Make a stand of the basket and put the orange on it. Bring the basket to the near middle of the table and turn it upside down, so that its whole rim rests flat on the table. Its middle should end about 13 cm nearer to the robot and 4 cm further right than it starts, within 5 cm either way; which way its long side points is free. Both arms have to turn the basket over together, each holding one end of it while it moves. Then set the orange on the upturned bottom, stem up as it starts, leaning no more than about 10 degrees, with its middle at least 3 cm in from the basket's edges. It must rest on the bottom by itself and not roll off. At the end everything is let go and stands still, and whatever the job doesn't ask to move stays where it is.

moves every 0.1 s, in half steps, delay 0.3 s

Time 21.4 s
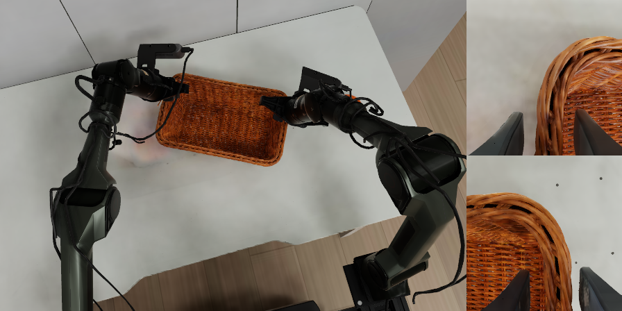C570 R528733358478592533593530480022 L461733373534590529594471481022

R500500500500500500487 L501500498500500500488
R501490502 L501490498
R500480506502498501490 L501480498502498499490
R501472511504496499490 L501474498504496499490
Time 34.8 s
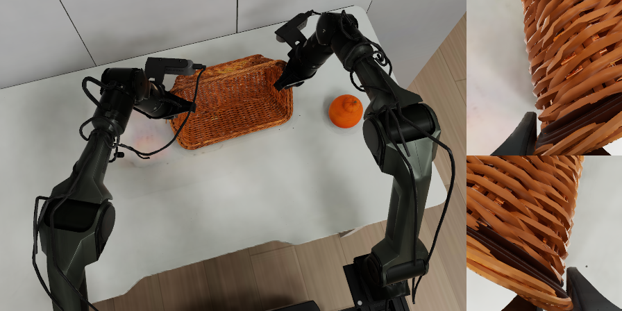C570 R530725375469595505569519570014 L463725356523596519596481481014

R507476481531512507490 L500474508531510507490
R505478481531512507490 L500476508531512507490
R504482478531514507490 L496480507531512507490
R505484476533514507490 L496482507534512505490
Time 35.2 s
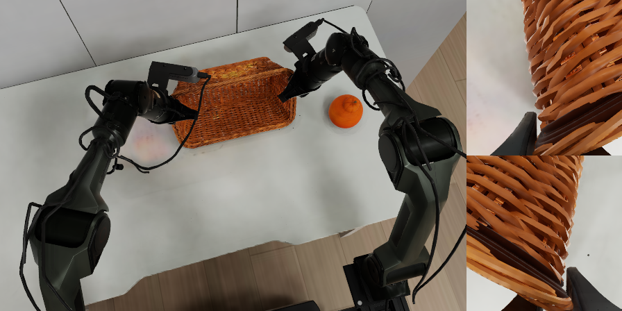C570 R532723370467593518573513567014 L465723355521593529595487473014

R504486472534516505490 L496484505534514505490
R504486470534516505490 L496486505534516505490
R503486468534518504490 L495486503534516504490
R504486464535518502490 L498486499534516504490
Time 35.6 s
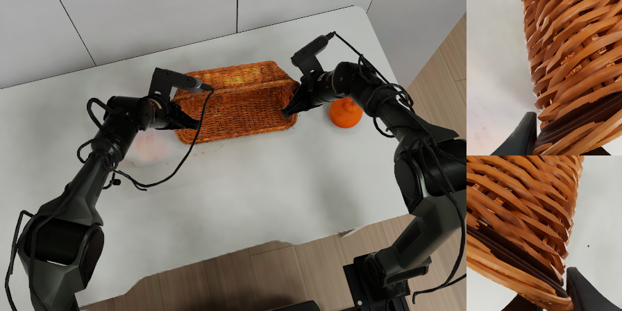C570 R534722364467588533578506563014 L465722354521589540593494465014

R504488464537516502490 L500488494537512502490
R504488464538512505490 L502490486537508502490
R506490473538504505490 L505492476537502502490
R508490479538498505490 L507496469535496502490
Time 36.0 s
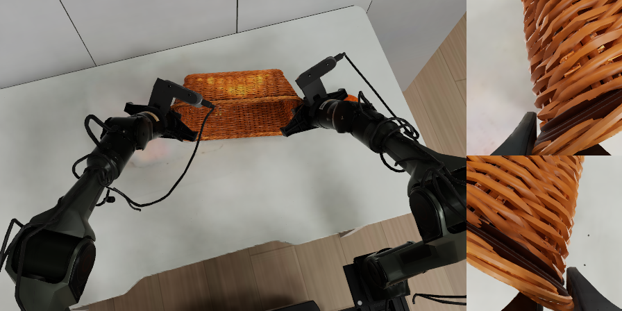C570 R535722355469581549583498556014 L465721352524582552590502456014

R507494483536492504490 L510500459535490502490
R508498488536486506490 L513504454533486501490
R507502490536480506490 L516508444535480500490
R507508490536476506490 L517514434535478502490
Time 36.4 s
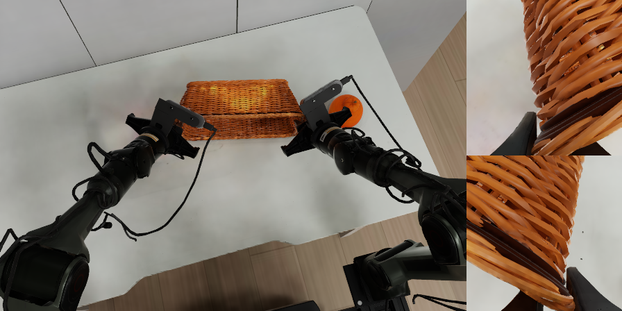C570 R536722349470571564584488553014 L467721347524572566589511455014

R502504494526482505490 L509510453522482502490
R499506496521482506490 L509512455518482503490
R499508498519482507490 L511514455516482502490
R499508498519482507490 L511516455516482502490
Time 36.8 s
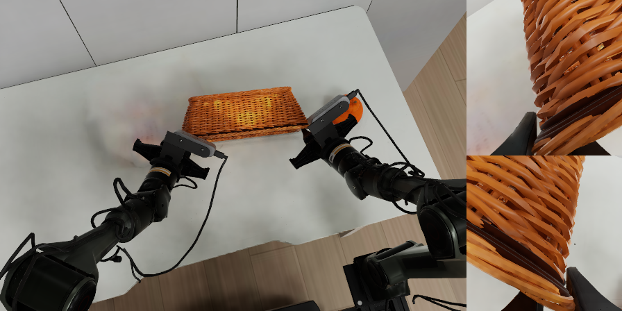C570 R539723347462557573579479557014 L470722338517558580592520467014

R499506496513486506490 L507514467512486501490
R497506495509488505490 L506512473510488501490
R497508495509488505490 L507514475508490502490
R497508495507490504490 L507512475506490502490
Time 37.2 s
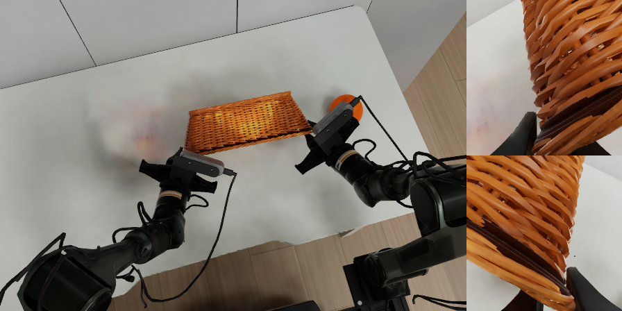C570 R539724347455549575574474562014 L472723331508550586594524477014

R497506495507490504490 L505512476506492502490
R495506495505490504490 L504514478504492501490
R495508495505492504490 L504514480504492501490
R495508495505492504490 L504514480504492501490
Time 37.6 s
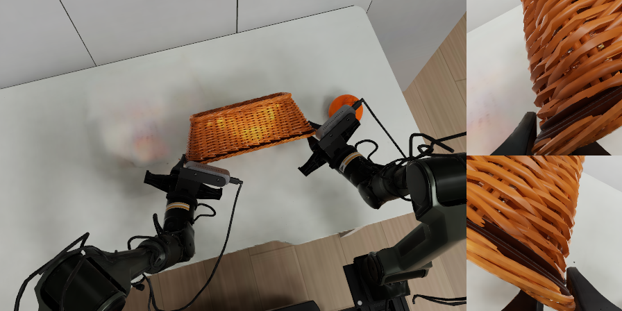C570 R540725347450544575571472564014 L473724328503545589595527483014

R496508493503492505490 L503512482504494501490
R497506495501494504490 L502512486
R495506495 L500510492
R495504495 L498510493
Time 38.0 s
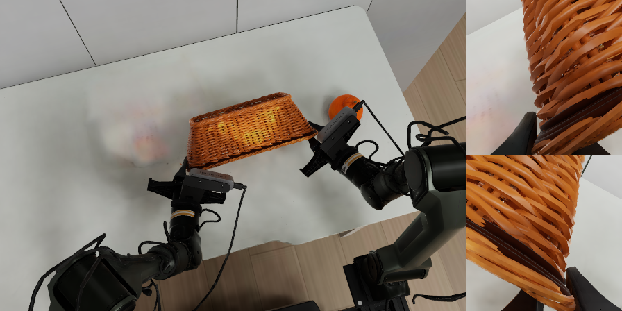C570 R540725347447541575569470565014 L474725325499542591595528488014

R495504495 L497510495
R495504495 L497510495
R497504495 L499510496
R497504495 L499508496
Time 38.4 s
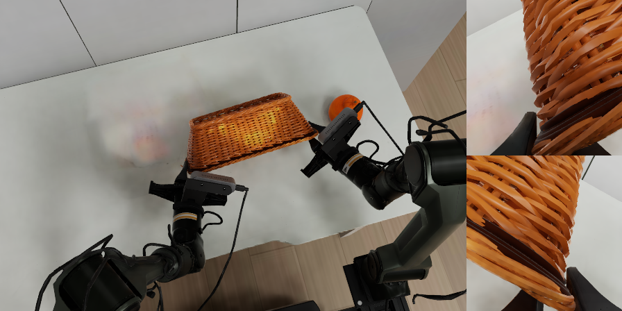C570 R540725347446539574569469566014 L474725325498541591595529489014

R497504495 L499508498
R499502498 L499508498
R499502498 L499508498
R499502498 L499506498
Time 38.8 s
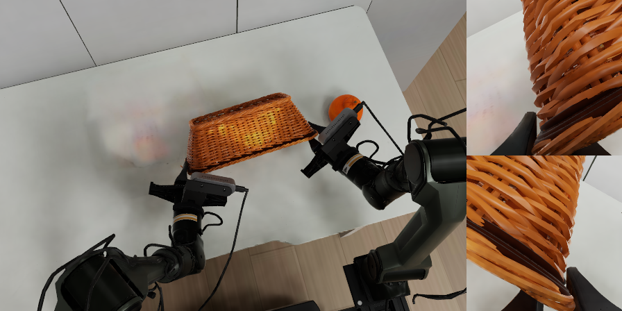C570 R540726347445539574568470566014 L474725324497541591595529490014

R499502498 L499506498
L501506498
L501506498
L501506498
L501506498
L501504498
L501504498
L500504500
L501504498
L500504500
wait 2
R499514487493496496531 L507514491494504498531
R498526477488492492531 L515526483488510499531
R502520484496480486523 L508516488490520507523
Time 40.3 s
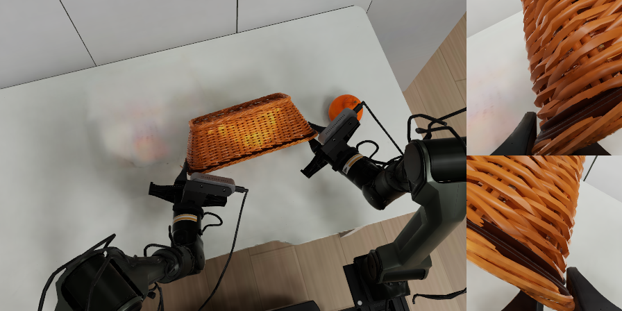C570 R540726346445539574568470567014 L474725324497540591595529490014

R510498503511468484500 L498486501503532518505
R513484518519464485500 L490466512512538518500
R509476526522460488500 L491454518516540517500
R505476526522462490500 L496454522517538513500
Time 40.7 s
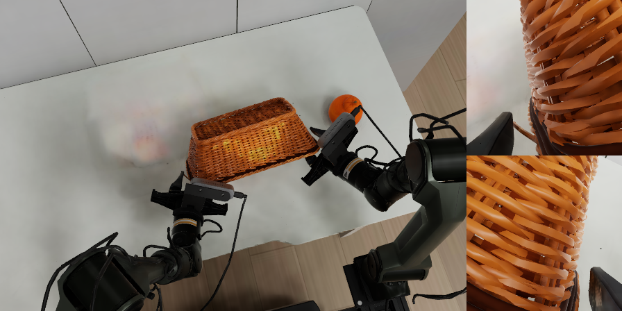C570 R540731342442548566565478573044 L475733320503552586596524482043

R501478525521464491500 L502454523520538512500
R497486526516466494500 L505462526519536507500
R495494526511468497500 L506466529518536503500
R494500527508470500500 L507472533515532498500
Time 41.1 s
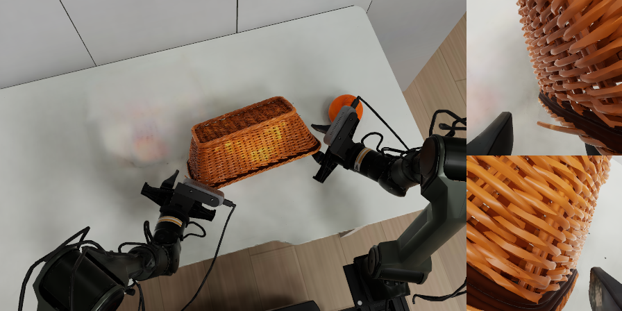C570 R541730343433549556550474583044 L472733320515554583590527466044

R494504527506472502500 L508480531514530496500
R493510525505474504500 L508488531514530496500
R491512524505476504500 L511492534514528494500
R496516515508476502500 L515494527515528498500
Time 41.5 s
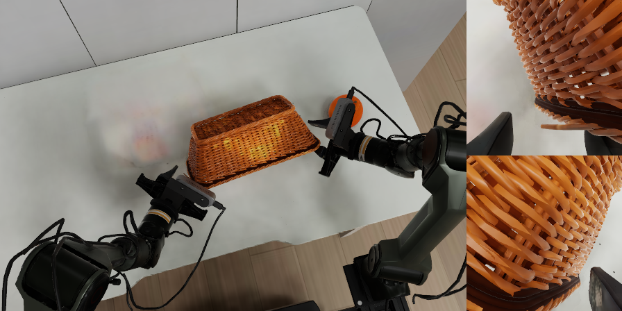C570 R541732346425550544537476590044 L471734322529554579585524453044

R498518508511476499500 L517496519516528501500
R504516495514478496500 L521494506517524507500
R508514486516482494500 L522494496516522509500
R512516480517484490500 L524492490516518511500
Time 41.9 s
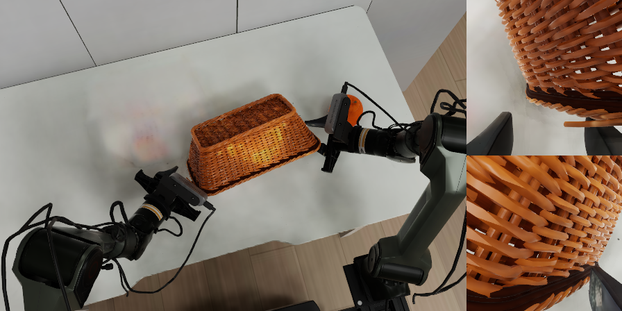C570 R541738347421552533527482595044 L470740323539557572581517443044

R514518479518486488500 L523496484515518515500
R512520480518486487500 L523498486514518516500
R508520486518488487500 L519500493513516518500
R507518490520488487500 L514502496513514518500
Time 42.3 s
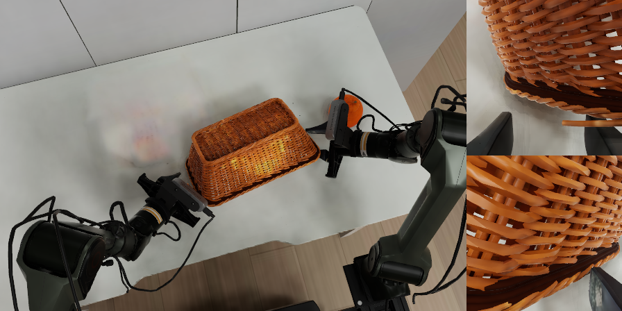C570 R542742344421556527521483596044 L471745319542560568577516438044

R507518491520490487500 L514502496513512518500
R516508494519496491500 L507494490515510515500
R524502494518500495500 L501488484515506513500
R537494500518500497500 L488482478516504509500
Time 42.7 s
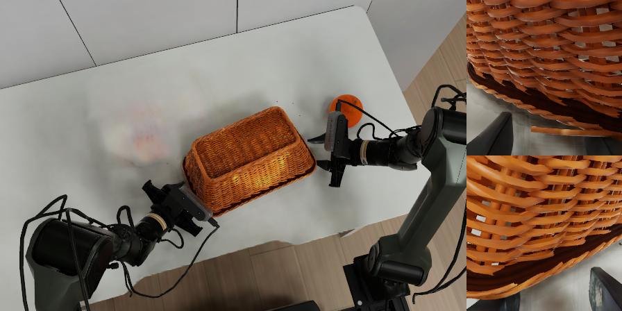C570 R545748339425562525515479597044 L472749315540565564573519435044

R546490505517500499500 L476482474516504509500
R546484507515504500500 L474476474514502508500
R539476501513504499500 L476472476512498508500
R527474501513504499500 L481470486512498508500
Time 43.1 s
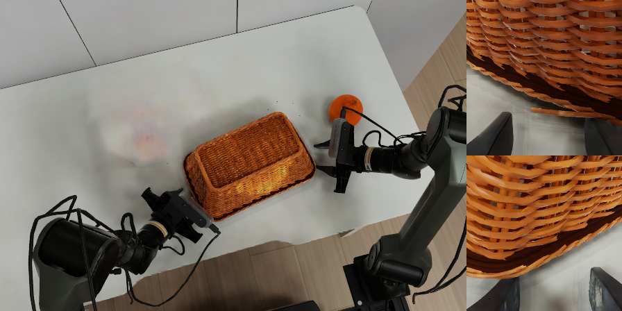C570 R550750337429564528517477596044 L471750311537566565575520437044

R520454504509510498500 L490448493511492505500
R516438502502516499500 L498426499508486500500
R511448505504512499500 L504432507511492499500
R505468505509502498500 L506450514512498501500
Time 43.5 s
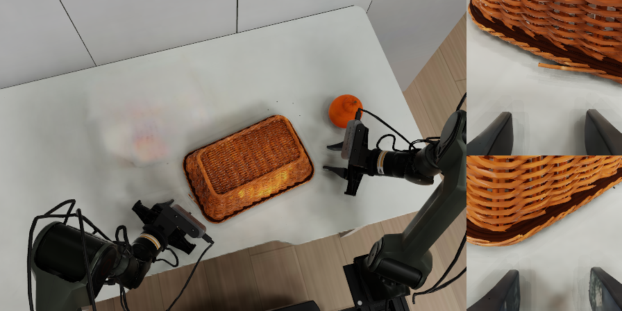C570 R556748336431565532524478595044 L466750305532569565578520441044

R500484506513494498500 L508464517516506502500
R500486508515492498500 L509468519517508505500
R499486510515492498500 L510468522518510503500
R499486510515492498500 L510466522520510504500
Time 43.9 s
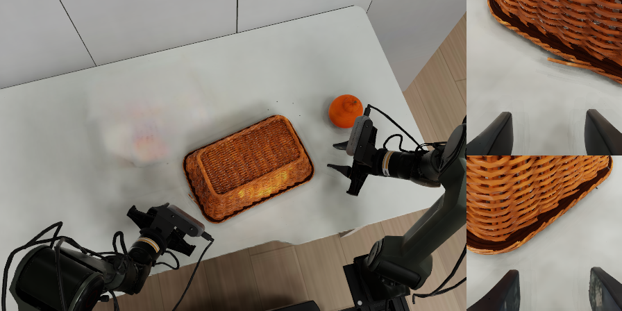C570 R558743335434567535533483593044 L465745302527571565583516447044

R499488510513492498500 L509470519517510505500
R498490508511494499500 L508478515513508504500
R498492506508498500500 L506488510508506502500
R498494506 L505494505
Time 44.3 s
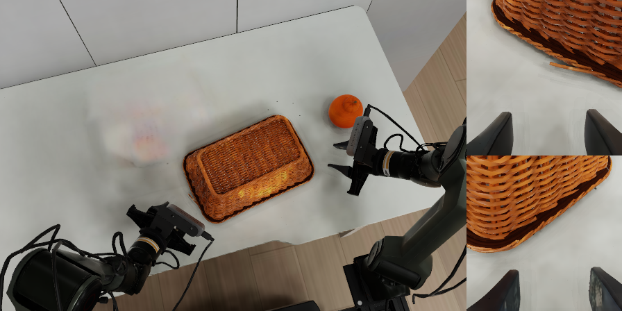C570 R558742335434567536531481593044 L465743303528569567583518447044

R499496504 L503496505
L501498502
L501498502
L501498502
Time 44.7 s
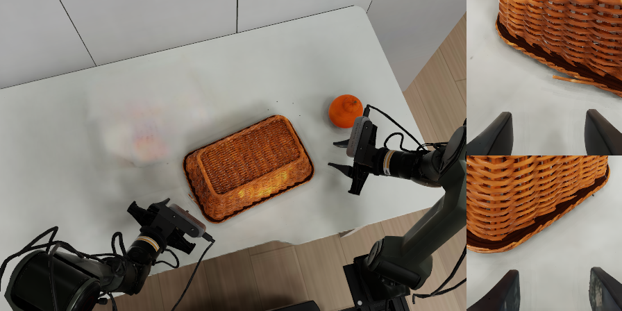C570 R558741336434565537528477593044 L466742304529567569581522445044

hold
hold
hold
hold
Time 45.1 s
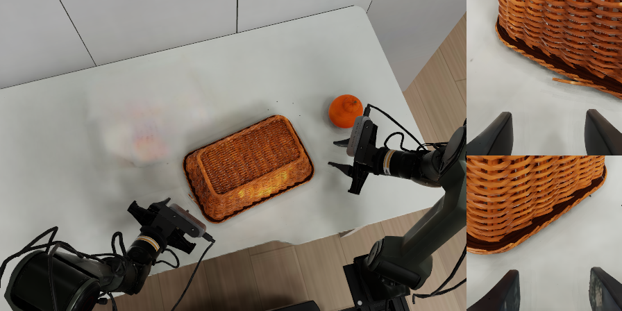C570 R558741336434565537529476593044 L466741304529566569581522445044

R509502505499508498540 L497496503501498498500
R520502510497516495540 L496490507502496499500
R537502517497530489540 L493484510505496497500
R552506523494540484522 L490480512507494498500
R561508526493546481509 L488476513507494498500
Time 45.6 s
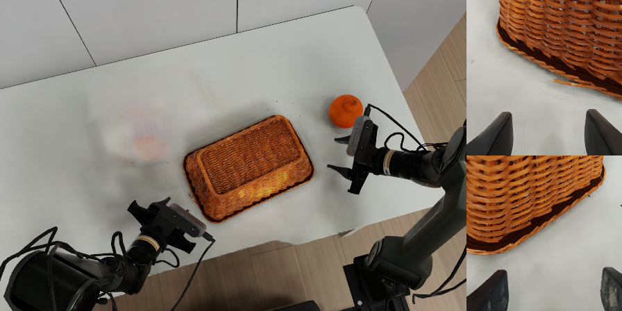C570 R558741336434565538531476592069 L466741305529566569581522445044

R565508527493546481500 L485474515507494496500
R566506525492546483500 L484474514507494496500
R566504523492546483500 L484476512507494496500
R564502522492548485500 L487476511507494496500
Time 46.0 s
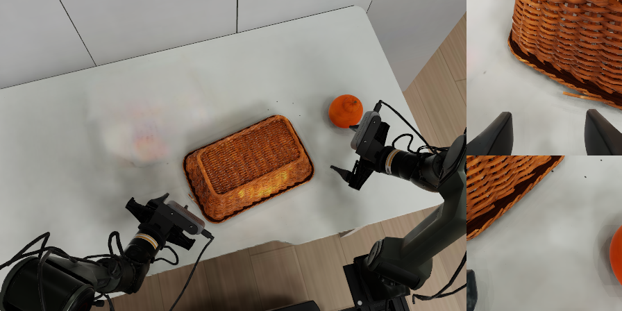C570 R565740340448570550547475585100 L465737307529563572582523447044

R562500522492548485500 L487476511507494496500
R560496521491548489500 L485476510505494495500
R559492521490550491500 L485476510505494495500
R552488523491550493500 L485474508505494495500
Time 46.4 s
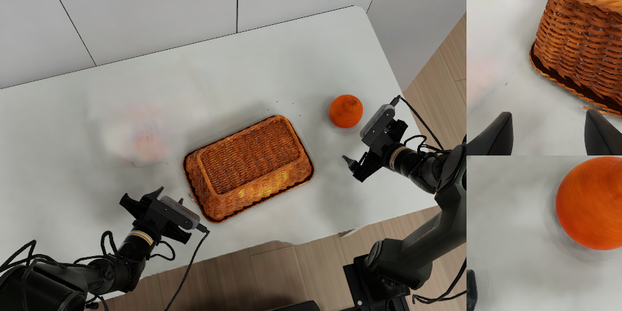C570 R575740345468574559565472571100 L463733309528559576584524451044

R546482528493550494500 L485476508505494495500
R535478529494550498500 L483476508505492495500
R527476529493548504500 L481478507505492495500
R509474527493546510500 L481476507505492495500
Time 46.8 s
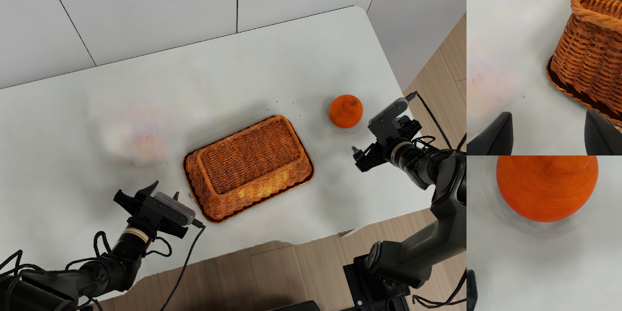C570 R582739348487578561580472552100 L461728312527554580586524455044

R494472527492546514500 L481476507505492495500
R472470525492542521500 L482476505505494495500
R460472522491538524500 L482478503505494495500
R465480515492528521500 L485486502503494497500
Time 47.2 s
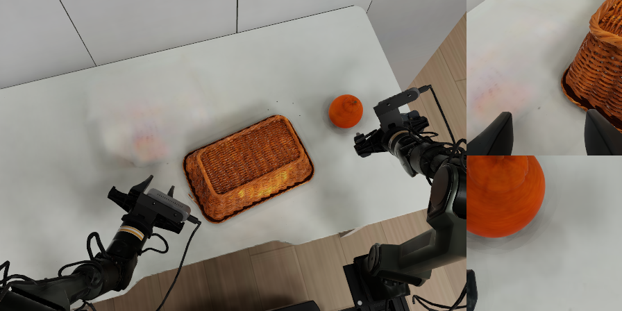C570 R585735352501580561592476531100 L459723314526549583587525458044

R468484512493518517500 L490492499
R471486508494512513500 L490496497501496498500
R471486508494510513500 L490498497
R473486507495506509500 L492502498
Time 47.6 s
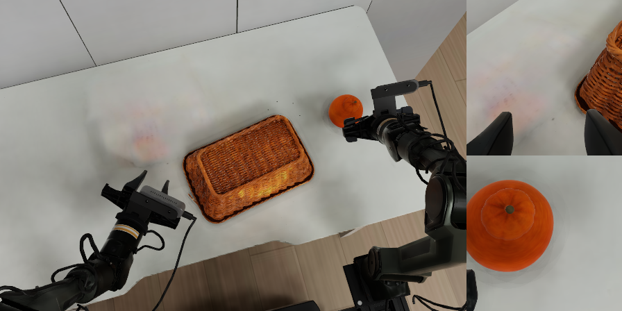C570 R579731355502582557598488513100 L457719315524545586589525462044

R477488506496504507500 L493502496
R482490505496502505500 L493502496
R482490505496502505500 L493504496498498499500
R482490505496502505500 L495504496
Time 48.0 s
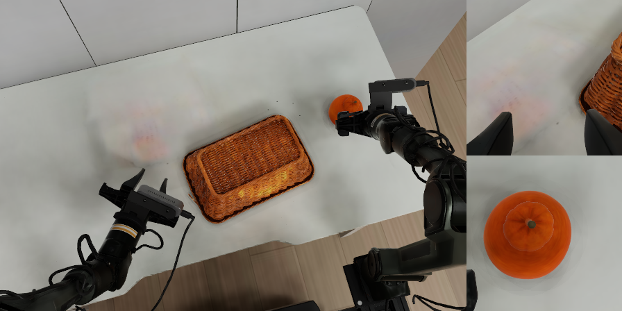C570 R575730356501583556600495506100 L456717316524544587589525463044

R481490507496502505500 L495504496
R488492505 L495504496
R493492504 L497506495
R497494503 L497508495
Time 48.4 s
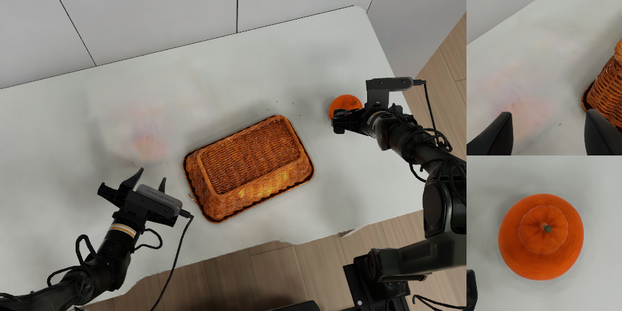C570 R572729356499584554600499504100 L455716316523543587590526463044

R497494503 L497510495
R497494503 L497510495
R497494503 L497508495
R499496504 L499508496
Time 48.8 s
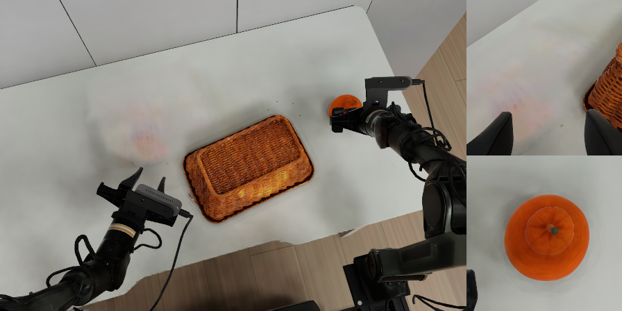C570 R571728357498584554600500503100 L455716316523543587590526464044

L499506496
L499504498
L499504498
hold
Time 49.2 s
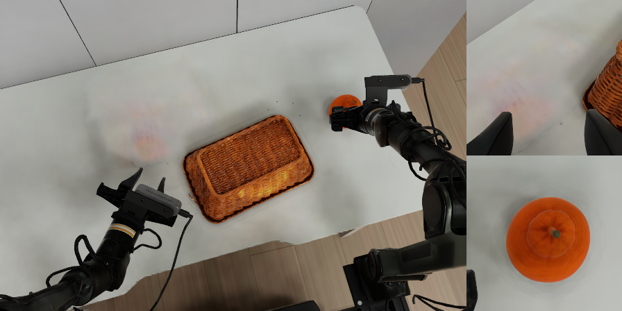C570 R571728357498584554600500504100 L455716316523544587590525464044

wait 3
R496526513
R492552527500498500500
R492566537
R493560540
